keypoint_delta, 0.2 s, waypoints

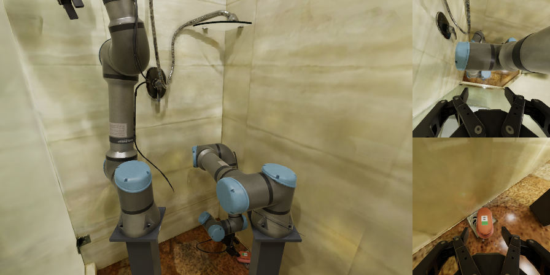R 201 1028 830, 69 72 -7, -11 0 -99, 79. L -354 -133 604, 28 96 7, 66 -15 -74, 87. Camera 1112, 0 35 94, 100 -1 0

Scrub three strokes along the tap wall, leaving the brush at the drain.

R494485499501501503500500494 L500500500503500497497500503
